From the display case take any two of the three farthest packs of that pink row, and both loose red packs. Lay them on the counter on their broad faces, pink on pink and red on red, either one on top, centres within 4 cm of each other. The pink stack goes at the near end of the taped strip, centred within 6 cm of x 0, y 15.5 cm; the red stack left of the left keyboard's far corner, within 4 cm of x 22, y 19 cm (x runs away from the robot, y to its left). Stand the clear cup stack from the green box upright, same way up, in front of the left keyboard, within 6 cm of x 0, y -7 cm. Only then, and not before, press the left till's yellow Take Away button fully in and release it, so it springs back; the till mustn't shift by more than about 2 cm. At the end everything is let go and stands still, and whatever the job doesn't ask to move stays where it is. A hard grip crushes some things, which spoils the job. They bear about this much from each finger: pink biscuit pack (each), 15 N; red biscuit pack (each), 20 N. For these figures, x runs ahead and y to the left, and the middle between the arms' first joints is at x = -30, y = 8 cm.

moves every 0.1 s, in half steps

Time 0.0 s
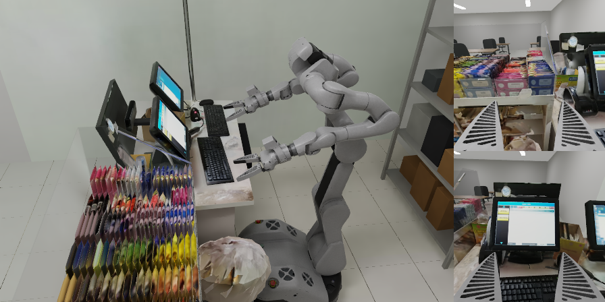C535 R500769725408537490489498599119e661717722 L512768595407536491491503600119e674717609

L480496496496506498460
L461490492490512495460
L423482488484522496460
L397480483480528498467
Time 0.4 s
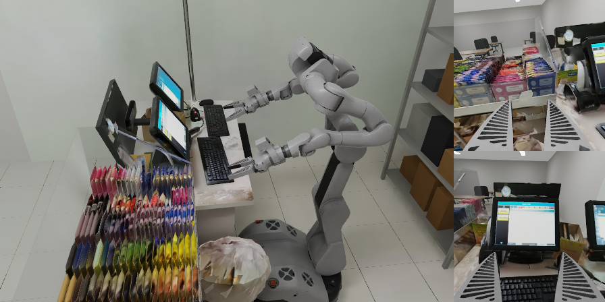C535 R500769725408537490489498599119e661717722 L503768592408540497502511599058e665728600

L379476481476532495474
L375478480475532491494
L376474478475530489500
L378472477475528487500
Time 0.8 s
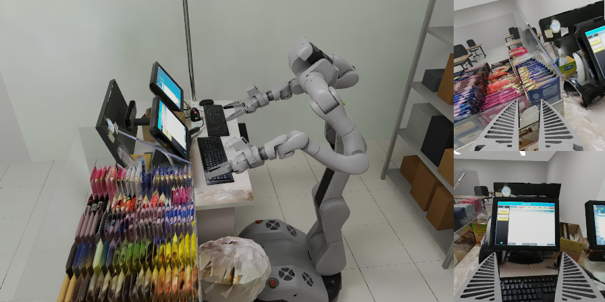C535 R500769725408537490489498599119e661717722 L481766588413548510524525594040e635743573

L388472472474528483500
L397472471474526481500
L409474466474524479500
L420474463474522477500e361368410
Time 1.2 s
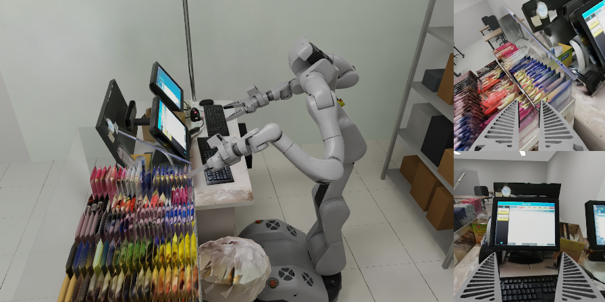C535 R500769725408537490489498599119e661717722 L463766586425564517546532582040e603730550

L430472456474520477500e381354431
L437468447474520479500
L445466450478518482500
L451462450481516486500
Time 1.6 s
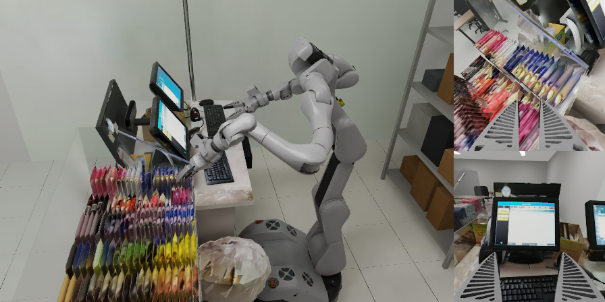C535 R500769725408537490489498599119e661717722 L455768580441579517565533569040e582706542

L455458451483516488500
L459460453483516488500
L463462454481518488500
L467468456481522486500
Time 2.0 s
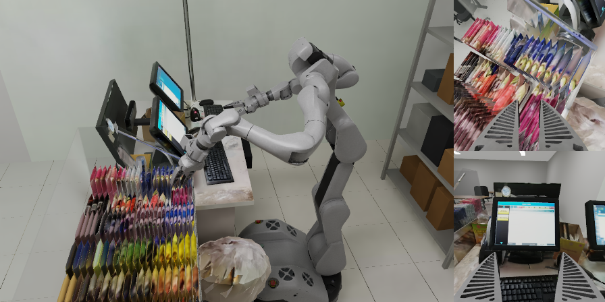C535 R500769725408537490489498599119e661717722 L451768571455588514578531555040e569694543

L472476457482524482500
L479482455482526482500
L484488460486526484500e452440517
L488490460487522487500
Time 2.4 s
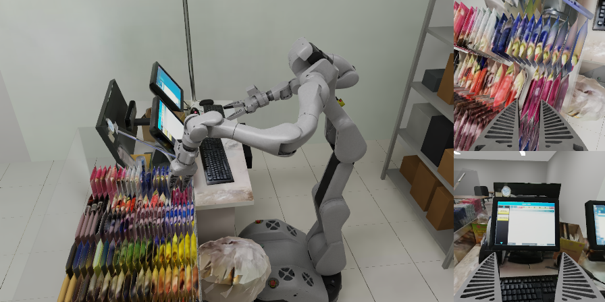C535 R500769725408537490489498599119e661717722 L451771563473596509590522537040e558686546

L487480454487522491500
L491486457487524491500
L495498455485526488500
L495506453485530486500
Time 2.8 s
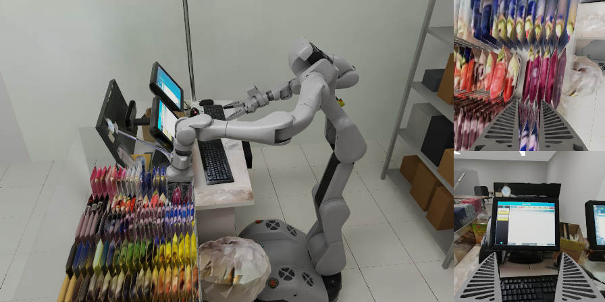C535 R500769725408537490489498599119e661717722 L453775553485599503597514518040e550676551

L492508467489526489500
L484506482491518493500
L491506493494510497500
L496500498
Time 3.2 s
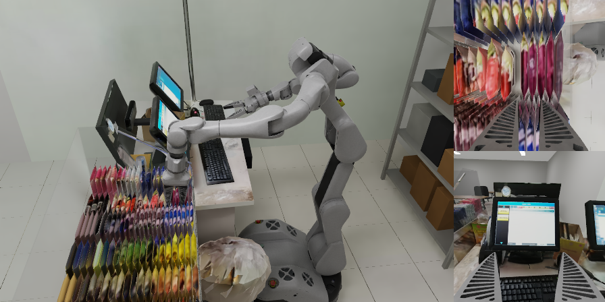C535 R500769725408537490489498599119e661717722 L452777550490600499599510507040e543672556

L496496498
L496498498
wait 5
L497510492
L494520483
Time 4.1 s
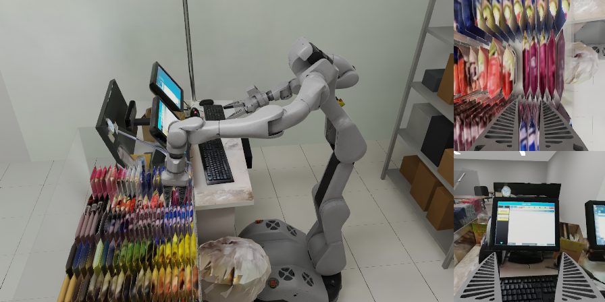C535 R500769725408537490489498599119e661717722 L451778549489599499599511506041e543672557

L496524496
L501524510
L503516525e493486507
L505510533e495478510
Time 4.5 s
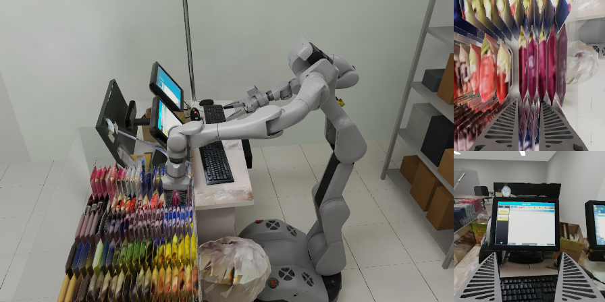C535 R500769725408537490489498599119e661717722 L452783550490600498599510507041e541673558

L489488525
L489490511
L480498502
L466500500
